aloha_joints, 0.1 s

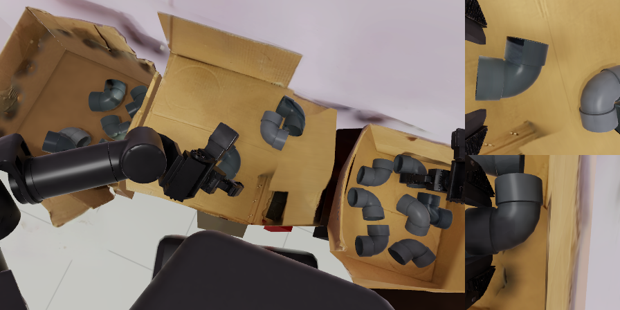R joints -57 -69 93 -74 -102 38 -11, 366 -496 -41, 17 -1 -98, -8 -100 0, 58. L joints -47 48 -79 -116 102 43 50, 316 70 35, 24 -25 -94, -53 -84 9, 80. Camera 161 28 864, 24 3 -97, 11 -99 0
[-0.827, 0.837, -1.384, -2.018, 1.783, 0.743, 0.865, 0.97, -0.992, -1.198, 1.626, -1.298, -1.778, 0.657, -0.190, 0.70]

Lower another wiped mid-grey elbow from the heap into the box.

[-0.815, 0.811, -1.397, -1.979, 1.745, 0.731, 0.840, 0.77, -0.981, -1.181, 1.632, -1.271, -1.771, 0.644, -0.177, 0.28]
